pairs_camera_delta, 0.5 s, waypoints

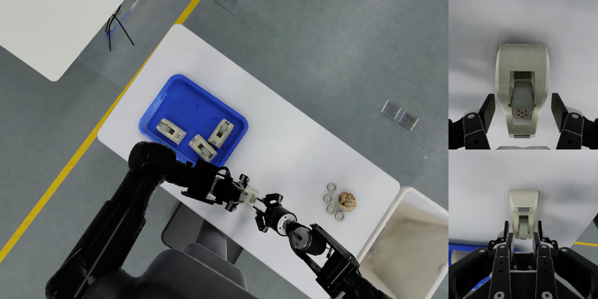R 123 196 868, -37 -16 91, -44 90 -3, 29. L 72 173 958, 30 19 94, 43 -90 4, 67. Camera 1003, 0 -3 -100

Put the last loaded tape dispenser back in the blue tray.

R: position x=+0 y=+0 z=+0 grip=+1 | L: position x=+4 y=+4 z=+9 rotation rx=+0.4 ry=+0.1 rz=+0.0 grip=-9
